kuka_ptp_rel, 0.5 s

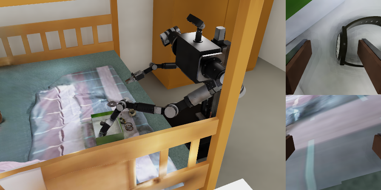R joints 67 -78 -75 -114 33 27 1, 401 -483 71, 93 -2 -37, -14 -94 -30, 74. L joints -139 -108 135 -37 -14 56 -4, 771 99 42, 45 -22 -87, -61 -78 -12, 45. Camera 959 1473 1308, -28 -78 -56, -94 34 0

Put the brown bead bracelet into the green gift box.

L: PTP_REL {A1 -1.28, A2 1.91, A3 4.79, A4 -2.46, A5 -4.14, A6 1.39, A7 -2.32}
L: GRIP(44.9)
